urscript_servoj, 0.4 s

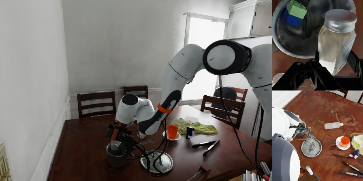R joints 2 32 2 -109 -57 162 116, 715 45 132, 47 -20 -86, 79 54 30, 54. Camera 182 574 601, 59 -78 -22, -79 -61 3
servoj([0.0367, 0.5590, 0.0265, -1.9082, -0.9952, 2.8350, 2.0198])
rq_move(97)

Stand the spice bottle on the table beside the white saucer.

servoj([0.0102, 0.5103, 0.0574, -1.9437, -0.9455, 2.7979, 1.9581])
rq_move(214)
